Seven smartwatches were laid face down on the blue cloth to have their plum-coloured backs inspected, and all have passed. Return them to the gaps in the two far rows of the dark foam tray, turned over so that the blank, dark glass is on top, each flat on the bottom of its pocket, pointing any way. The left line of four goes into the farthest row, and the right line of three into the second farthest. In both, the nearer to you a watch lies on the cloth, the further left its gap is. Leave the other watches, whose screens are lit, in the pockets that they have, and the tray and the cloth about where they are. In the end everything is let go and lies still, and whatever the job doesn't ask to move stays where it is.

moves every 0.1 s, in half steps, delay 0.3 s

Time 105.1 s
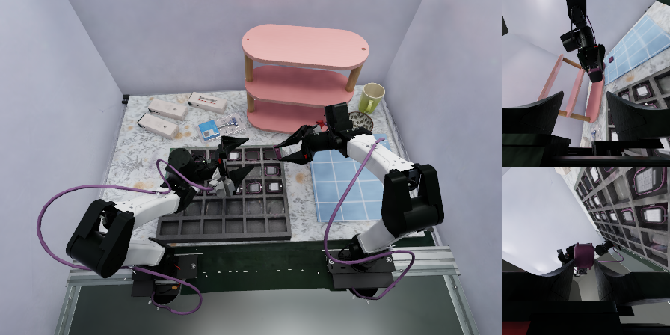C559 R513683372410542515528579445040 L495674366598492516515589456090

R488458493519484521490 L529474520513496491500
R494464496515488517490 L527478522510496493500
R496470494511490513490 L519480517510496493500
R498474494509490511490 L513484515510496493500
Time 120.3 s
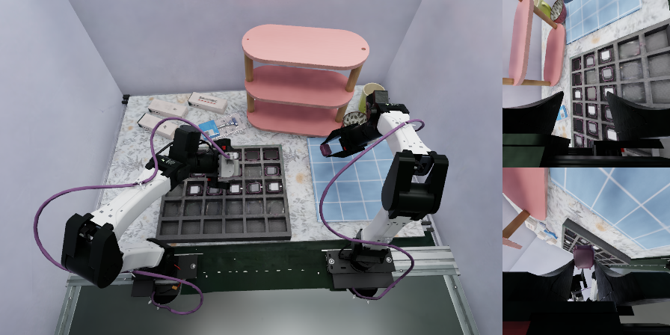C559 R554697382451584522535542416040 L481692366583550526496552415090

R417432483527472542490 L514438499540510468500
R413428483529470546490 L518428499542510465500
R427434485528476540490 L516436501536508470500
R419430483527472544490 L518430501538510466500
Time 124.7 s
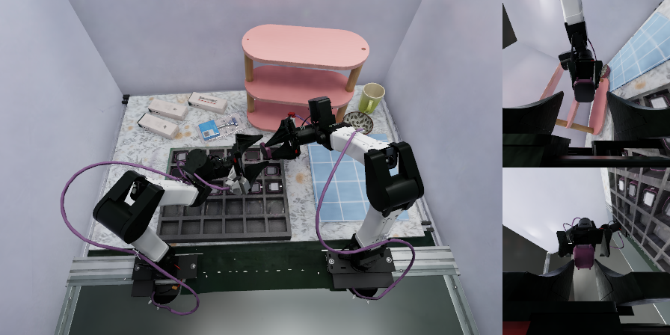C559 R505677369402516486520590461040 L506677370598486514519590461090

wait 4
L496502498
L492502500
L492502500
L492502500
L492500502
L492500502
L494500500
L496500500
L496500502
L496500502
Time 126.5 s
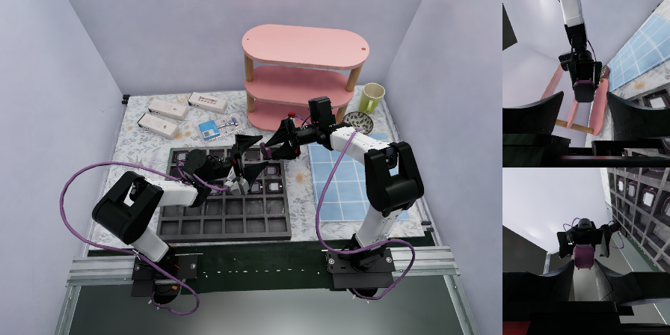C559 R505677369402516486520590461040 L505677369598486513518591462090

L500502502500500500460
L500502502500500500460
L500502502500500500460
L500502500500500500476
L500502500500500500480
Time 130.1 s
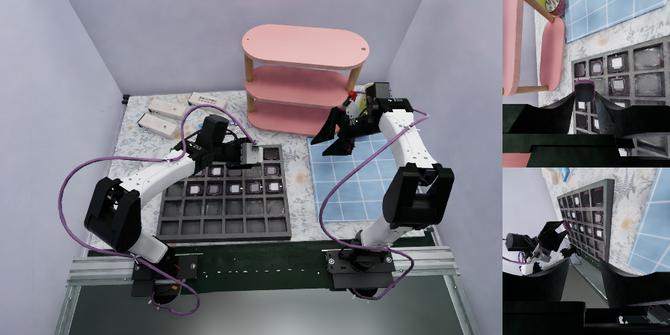C559 R546681374428565524565575490063 L494698378575560526496544410040

R547510485507490476500 L499536490468488532490
R519506491505490486500 L501536490468488534490
R508500495505492490500 L506538494466488536490
R506498498504494494500 L504544492466490536490
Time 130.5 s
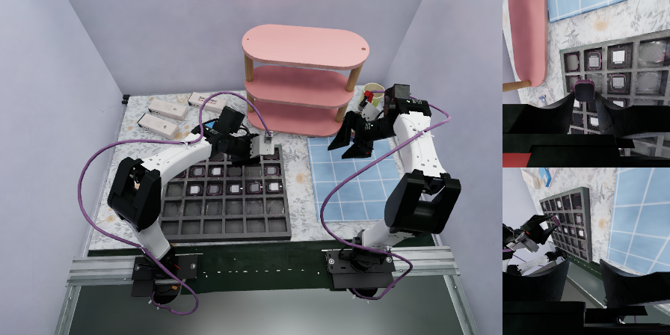C559 R559683371440574530576564494063 L494706381562576519496528404040

R504496498504494494500 L497538484470490532490
R504496500502496494500 L493526478474492528490
R502496500502496496500 L495516476481494523490
L499508478483496517490
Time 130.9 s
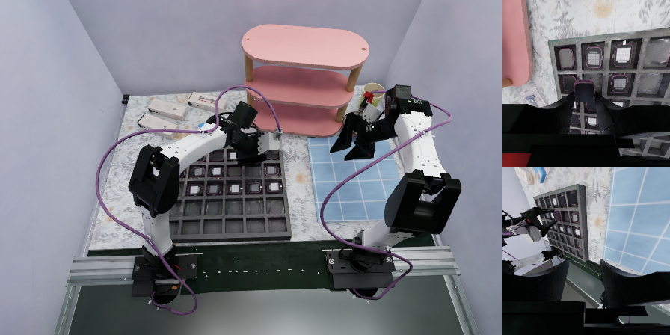C559 R561684371441576529578562497063 L496713384549586511498514401040

L501508480485498515490
L501508482487498513490
L503508482487498513490
L503508482487498513490
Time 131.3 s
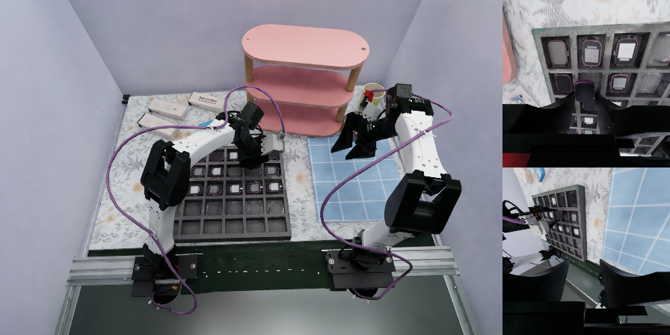C559 R561683371442576529580561499063 L495718384541591505501506400040

L505500482489500509490
L505496482492500507490
L503490480494502506490
L505486482496502504490
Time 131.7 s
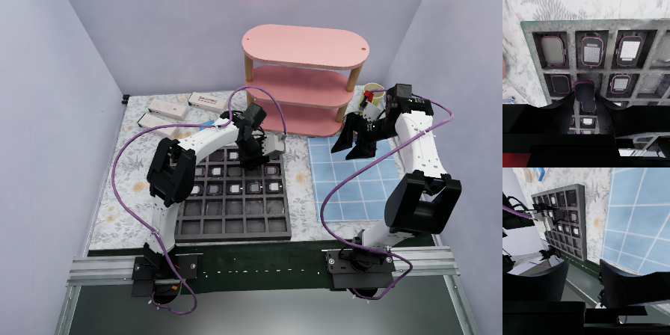C559 R561683370442577529580560499063 L494721384536593502502502400040

L507486484
L507486484
L507488486
L503494490
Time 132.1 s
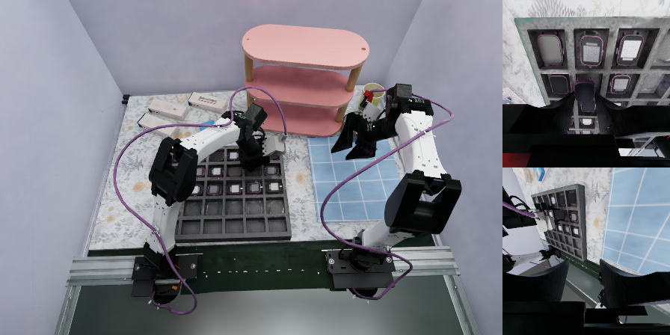C559 R561683370442577529580560499063 L494722383535594501502500400040

L498498494
L496500498
hold
hold
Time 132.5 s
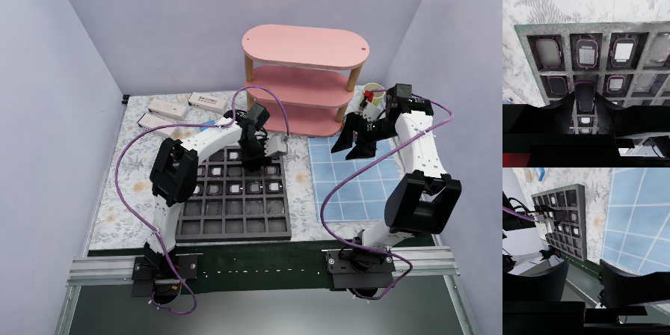C559 R561683370442577529580560499063 L495720381534594500501499400040

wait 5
L500512502
L500520502
L500524500502502500490
L498524498
L494524494
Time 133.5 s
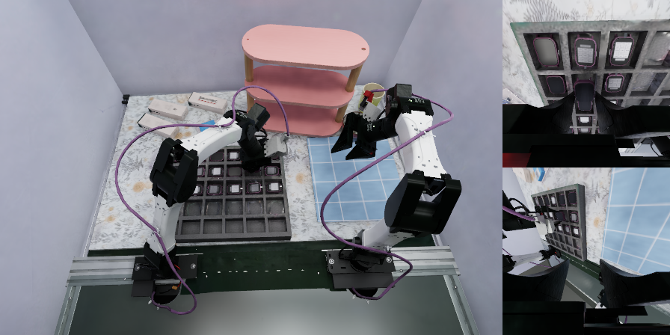C559 R561683370442577529580560499063 L495720381534594499501499400040

L494522494
L495522492
L493522492
L493522490
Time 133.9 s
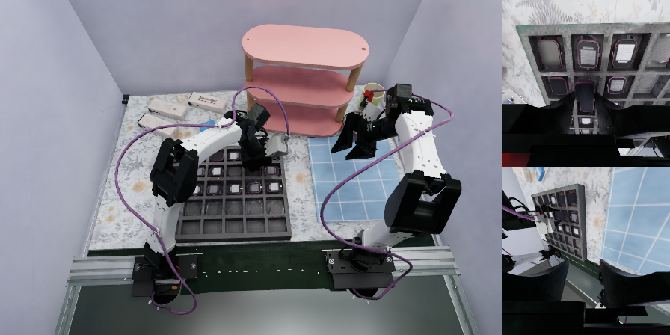C559 R561683370442577529580560499063 L496720382535594501501500400040

L493518492
L496510496
L500510500
L502514500
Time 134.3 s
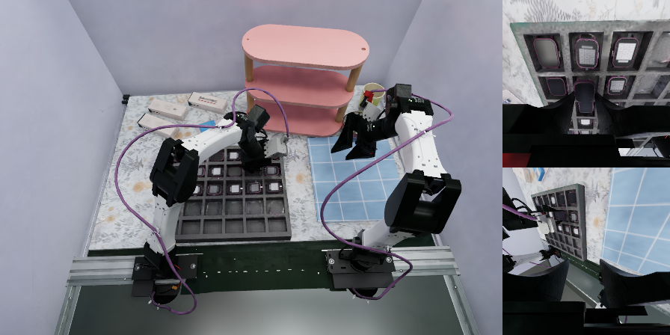C559 R561683370442577528580560499063 L495722381534594500501499400040

L500520500
L500522500
L502522500
L502516500
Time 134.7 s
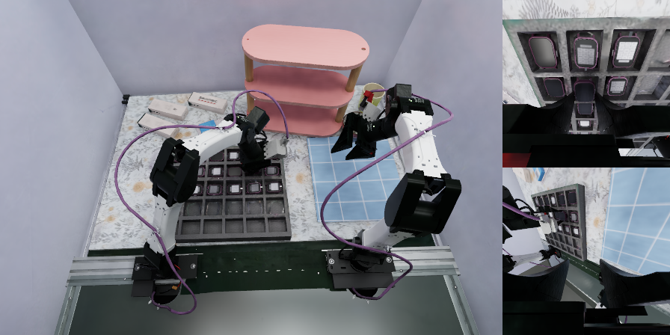C559 R561683370442577528580560499063 L495724381534594500501499400040

L502510502
L502504500
hold
hold
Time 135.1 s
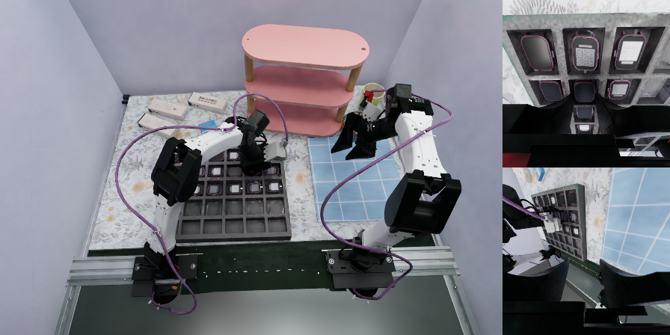C559 R561683370442577528580560499063 L495727381533594499501499400040

hold
hold
L500500498498502500514
L500500500498502500506
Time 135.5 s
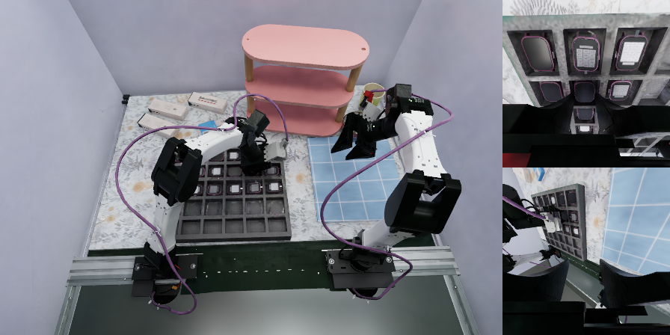C559 R561683370442577528580560499063 L495727381534594500501499400040

L500500498498502500505
hold
hold
hold
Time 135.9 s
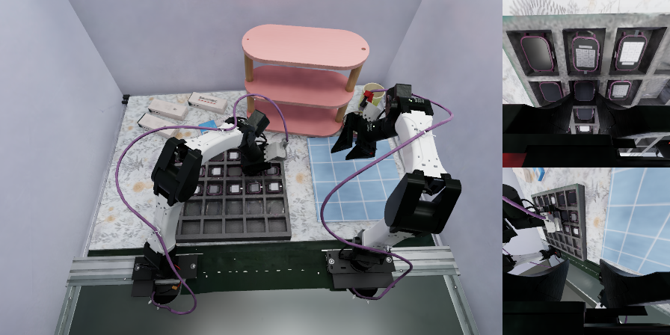C559 R561683370442577528580560499063 L495727381534594499501499400043

L500488500
L500476500
L500454500
L500432500
L494400504500500500540
L488378507500500498540
L471360512500500498536
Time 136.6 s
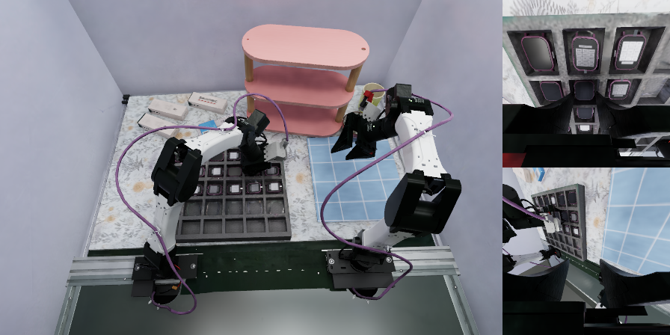C559 R561683371442577529580560499063 L495726381533594499501499400044

L457348515500500500509
L457384507498498500505
L460428498494498502500
L469476484490498503500
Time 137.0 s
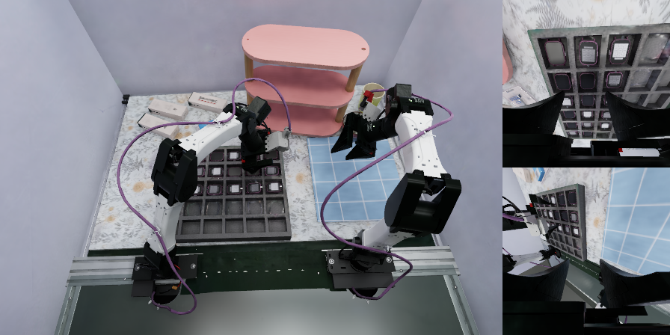C559 R561683371442577529580560499063 L496712383534594500499500400088

L479488481490500503500
L489486491
L492486496
L496484500
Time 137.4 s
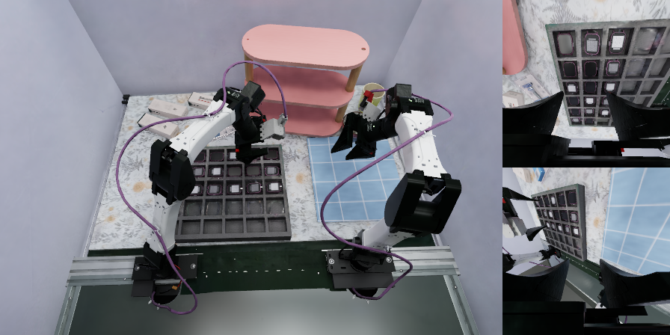C559 R561683371442577529580560499063 L492701385533594500500501400090

L500486502
L502490502
L502494500
L502496500
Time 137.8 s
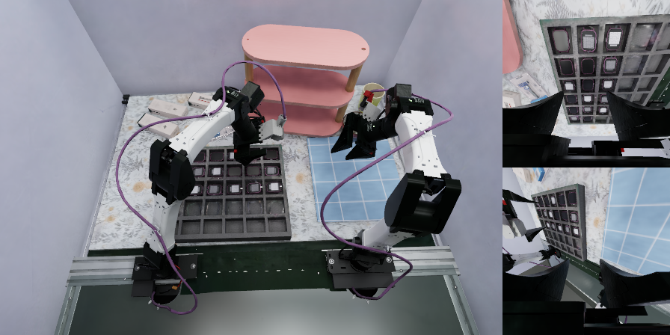C559 R561683371442577529580560499063 L490701383532595498500498400090

hold
hold
hold
hold
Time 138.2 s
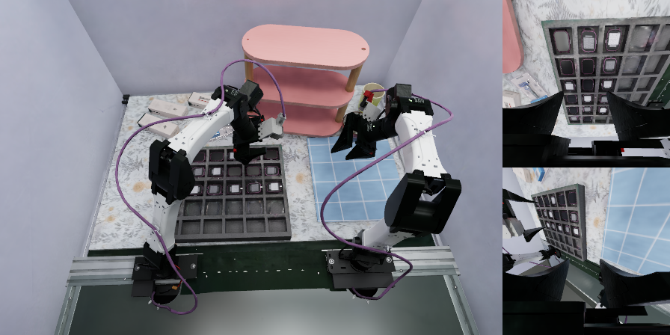C559 R561683371442577529580560499063 L490700384533594498500498400090

hold
hold
hold
hold
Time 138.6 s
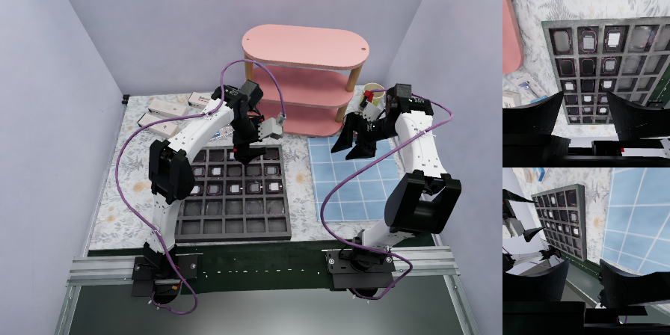C559 R561683371442577529580560499063 L490700384533594498500498400090

hold
hold
hold
hold
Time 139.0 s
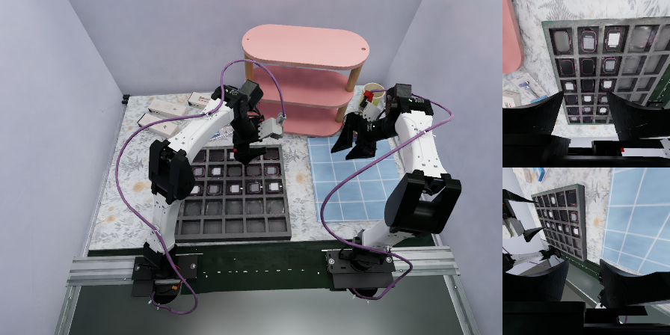C559 R561683371442577529580560499063 L490700384533594498500498400090

hold
hold
hold
hold
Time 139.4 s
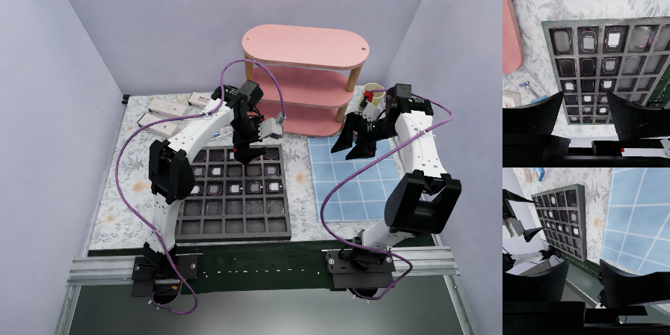C559 R561683371442577529580560499063 L490700384533594498500498400090

done
